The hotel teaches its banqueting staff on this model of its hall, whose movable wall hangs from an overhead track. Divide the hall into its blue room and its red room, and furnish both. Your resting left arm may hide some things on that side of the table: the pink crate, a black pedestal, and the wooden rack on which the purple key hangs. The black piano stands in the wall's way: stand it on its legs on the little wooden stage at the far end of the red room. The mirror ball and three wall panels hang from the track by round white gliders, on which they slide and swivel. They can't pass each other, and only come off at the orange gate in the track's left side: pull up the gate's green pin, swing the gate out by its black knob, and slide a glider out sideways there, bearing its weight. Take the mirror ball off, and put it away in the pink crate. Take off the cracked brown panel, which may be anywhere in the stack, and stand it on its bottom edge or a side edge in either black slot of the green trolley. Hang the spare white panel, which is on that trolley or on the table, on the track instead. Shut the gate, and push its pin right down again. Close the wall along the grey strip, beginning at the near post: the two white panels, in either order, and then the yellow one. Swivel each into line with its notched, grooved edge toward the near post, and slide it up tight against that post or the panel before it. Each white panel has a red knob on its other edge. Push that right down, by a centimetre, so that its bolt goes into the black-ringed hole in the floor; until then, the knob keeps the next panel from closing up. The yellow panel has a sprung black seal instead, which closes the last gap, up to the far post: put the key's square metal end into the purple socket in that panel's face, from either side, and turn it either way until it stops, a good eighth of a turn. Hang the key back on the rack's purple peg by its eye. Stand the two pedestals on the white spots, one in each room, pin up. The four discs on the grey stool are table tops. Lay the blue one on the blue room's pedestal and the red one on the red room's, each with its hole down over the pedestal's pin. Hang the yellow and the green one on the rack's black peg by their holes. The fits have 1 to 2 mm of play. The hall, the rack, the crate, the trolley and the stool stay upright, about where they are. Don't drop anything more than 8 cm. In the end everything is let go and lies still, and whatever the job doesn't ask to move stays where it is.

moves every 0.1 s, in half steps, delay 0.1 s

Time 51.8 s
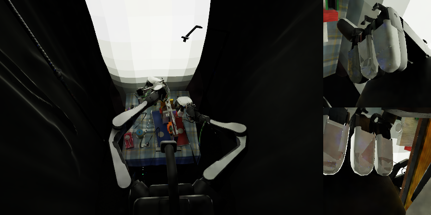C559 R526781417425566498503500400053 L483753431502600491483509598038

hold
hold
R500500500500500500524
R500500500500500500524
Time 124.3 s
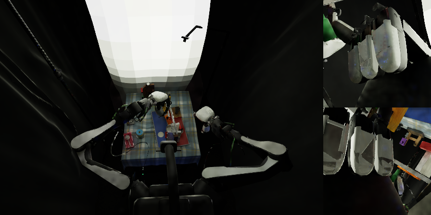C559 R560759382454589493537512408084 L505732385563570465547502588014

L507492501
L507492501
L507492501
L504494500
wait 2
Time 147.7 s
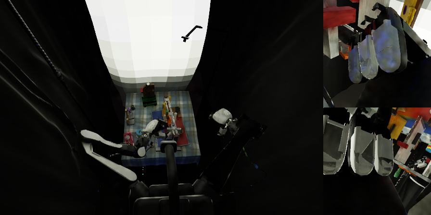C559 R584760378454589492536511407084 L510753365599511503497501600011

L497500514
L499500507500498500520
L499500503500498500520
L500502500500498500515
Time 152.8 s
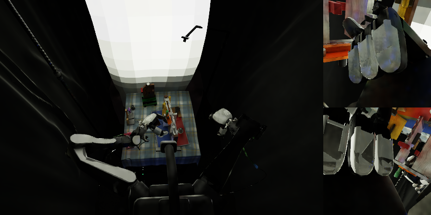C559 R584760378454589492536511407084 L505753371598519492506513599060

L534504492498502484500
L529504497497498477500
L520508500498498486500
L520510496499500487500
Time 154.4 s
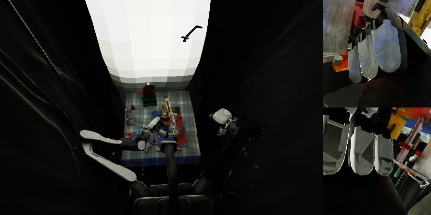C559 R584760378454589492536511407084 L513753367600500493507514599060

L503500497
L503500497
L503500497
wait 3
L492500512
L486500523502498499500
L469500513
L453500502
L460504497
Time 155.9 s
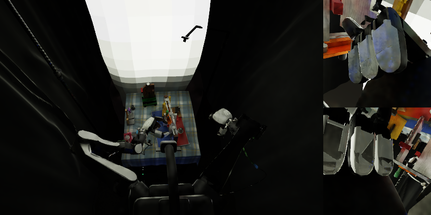C559 R584760378454589492536511407084 L505753368599505508491505600051

L524498479510482502491
L526498489504492498500
L524496496501498497500
L520498502
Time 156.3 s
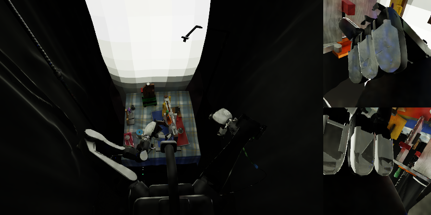C559 R584760378454589492536511407084 L508754365598507516484500599042

L518498506
L512498504
L509500505
L508500508
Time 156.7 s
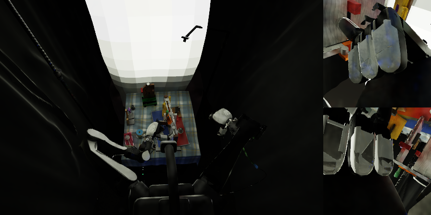C559 R584760378454589492536511407084 L511754364598506516484501599042

L507498506
L504498505
hold
hold
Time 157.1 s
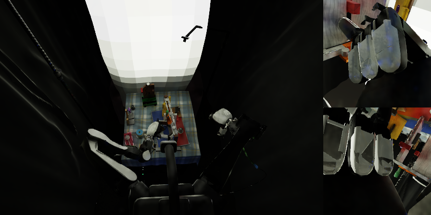C559 R584760378454589492536511407084 L512754365598506517483501599042

hold
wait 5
L499500498500496500500
L500500496500494500500
L501500493500494500500
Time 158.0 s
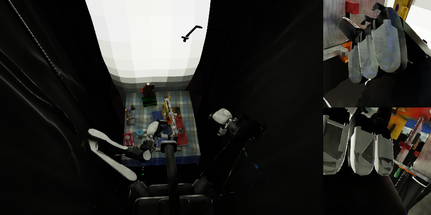C559 R584760378454589492536511407084 L512754366598507519481500598042

L501502493500494500500
L500502494497494499500
L500502494497492499500
L500500494
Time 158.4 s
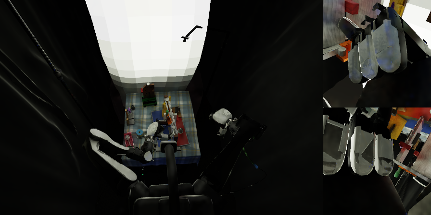C559 R584760378454589492536511407084 L511754366597506523477500597042

L503500492
L502502495
L502502495
L500502496
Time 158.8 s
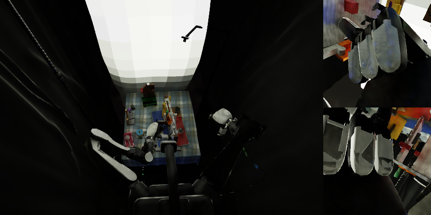C559 R584760378454589492536511407084 L511754366596506526474500597042

L500500496
hold
hold
hold
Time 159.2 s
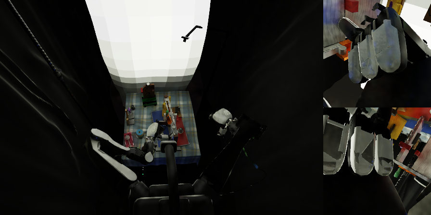C559 R584760378454589492536511407084 L511753365597506525475500597042

hold
L498500501500502500500
L497500503502504499500
L497502503
L495502504501504502500
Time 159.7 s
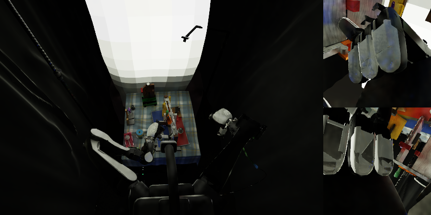C559 R584760378454589492536511407084 L512753365597506523477500597042

L495502504
L495502504501504502500
L495500504
L493500503
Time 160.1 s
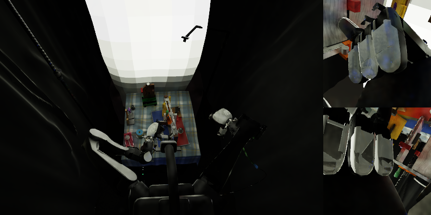C559 R584760378454589492536511407084 L512753365598506520480500598042

L492500501
L492500501
L485500500
L478500498
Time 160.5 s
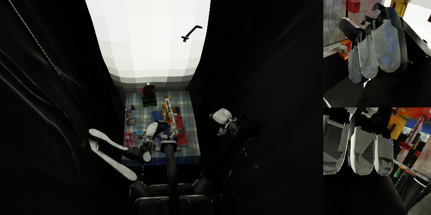C559 R584760378454589492536511407084 L511753365598506520480499598042

L479500507495506504505
L482500514492512508505
L481498521491518510511
L478494526493518509510
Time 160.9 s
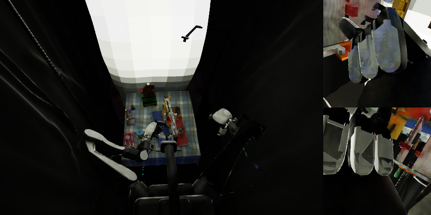C559 R584760378454589492536511407084 L509754364599510510489505599043

L478494524495514509509
L478496526496512510514
L480496524494516511513
L483496522493514509510
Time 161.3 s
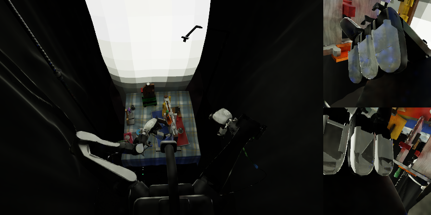C559 R584760378454589492536511407084 L507754366599515499500510600051

L481496523496508506510
L483496522496508506509
L487498516498504505507
L492496512501500502506
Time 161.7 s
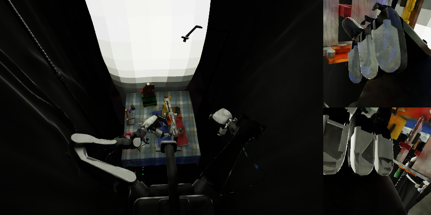C559 R584760378454589492536511407084 L505754368598519490508514599058

L495496509502498499505
L496498506
L494500507
L494500507
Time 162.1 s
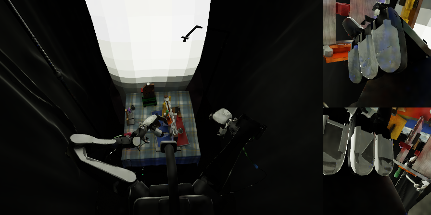C559 R584760378454589492536511407084 L505754368598520489508514599059

L496500506
hold
hold
hold
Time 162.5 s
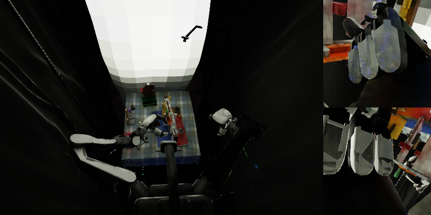C559 R584760378454589492536511407084 L505754369598520490507513599060

hold
L518500501498500496500
L536500502500500494500
L532500499
L530500494499502487500
L526504496497500482500
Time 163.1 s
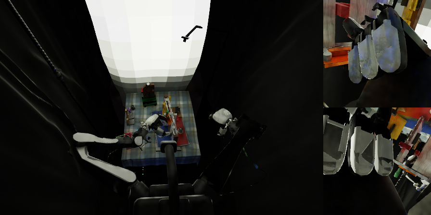C559 R584760378454589492536511407084 L509753369599514490508513599060

L520506502497498482500
L519508499498498484500
L513506490498498490500
L510506483
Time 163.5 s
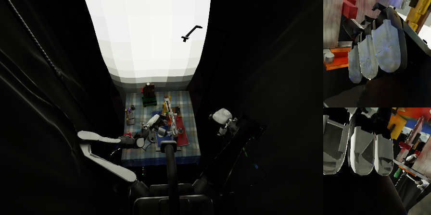C559 R584760378454589492536511407084 L512753370600504492507513599060

L509502479
L508500484
L506500482
L506502482
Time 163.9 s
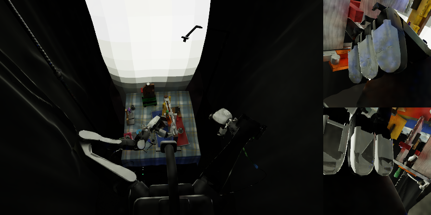C559 R584760378454589492536511407084 L513753368600503493506513599060

L506502478
L506500482
L505500487
L503502492
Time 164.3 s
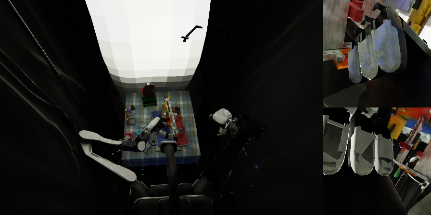C559 R584760378454589492536511407084 L513753367600503494506513599060

L503502492
L503502492
L504502494
L502502495
L502502495
L502502495
L501502497
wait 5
L501510502
L500518506
L500528506
L502530504
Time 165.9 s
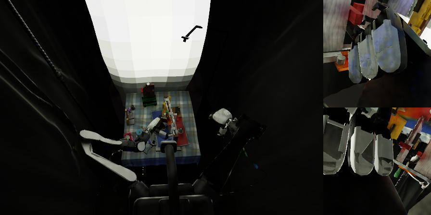C559 R584760378454589492536511407084 L513754366600502493507514599061

L501524502
L501514502
L500494504
L503480507501502502500
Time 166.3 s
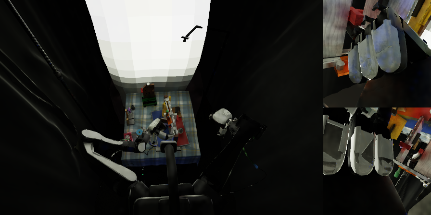C559 R584760378454589492536511407084 L513757366600502493507513599061

L489480509
L478482505
L474486504
L477488507
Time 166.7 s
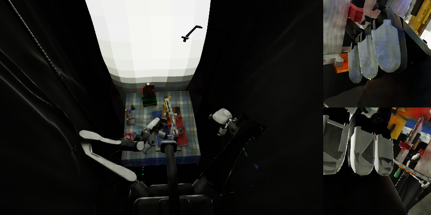C559 R584760378454589492536511407084 L512755366600503491509515599061

L479490507
L478490509
L477490507
L478490509
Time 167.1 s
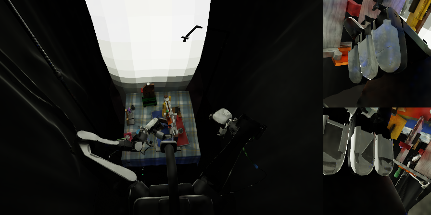C559 R584760378454589492536511407084 L509755365599503490509515598062

L479490513504494500500
L485490515504494500500
L491490515504494498500
L494490516504496498500
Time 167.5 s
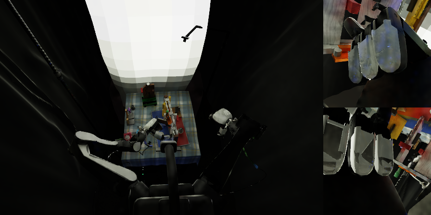C559 R584760378454589492536511407084 L507754364599503490510515598062

L494490516504496498500
L492492516504494498500
L492494512504496498500
L496496506
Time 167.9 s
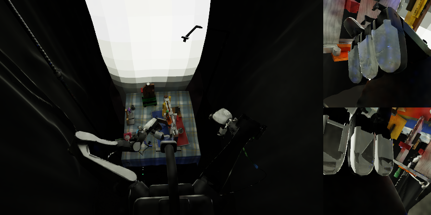C559 R584760378454589492536511407084 L507754365600503490509515598062

L498498505
L498500505
hold
hold
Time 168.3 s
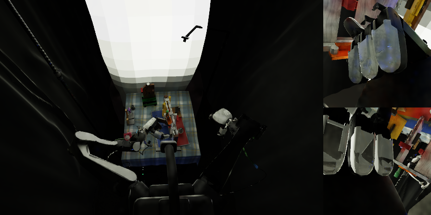C559 R584760378454589492536511407084 L507754365600503491508515599062

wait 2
L491500495509492501500
L482500492517484499500
L467500494522478500491
L460500497524476501491
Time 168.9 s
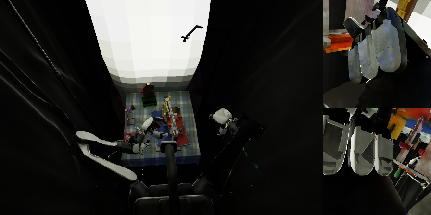C559 R584760378454589492536511407084 L503753367600503500500505600062

L454474530521476504486
L450450562515478509489
L463452578508486510487
L472466583506490508492
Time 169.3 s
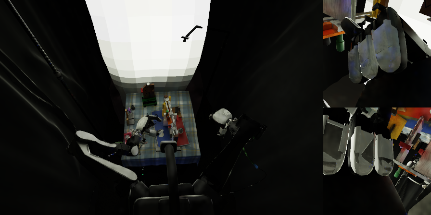C559 R584760378454589492536511407084 L495749373599507514486494599049

L481488579501492508495
L488494555500496504500
L497502555497494503493
L503512564493492505493
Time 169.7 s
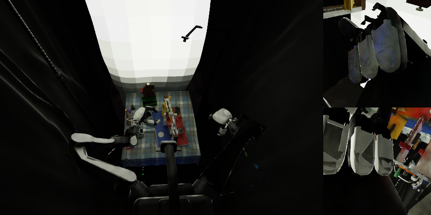C559 R584760378454589492536511407084 L491747387597512520480493598041

L507514575493494505495
L508506551
L515512550495494504500
L520522559490490506500
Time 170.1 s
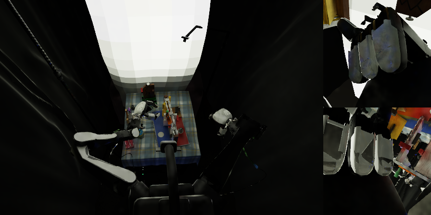C559 R584760378454589492536511407084 L491749398596517524476496597037

L529518553493494503500
L547506535
L558502519
L554498516
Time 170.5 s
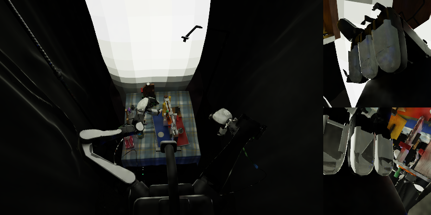C559 R584760378454589492536511407084 L495752407594521528472499596037

L544498516
L519498520
L502500521
L490500522
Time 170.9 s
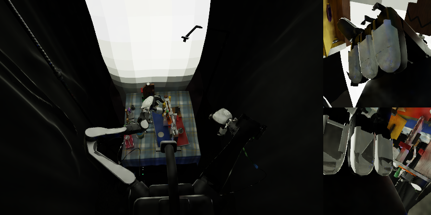C559 R584760378454589492536511407084 L502752410594520526473500596037

L485500521
L484498520
L484498518
L478500498
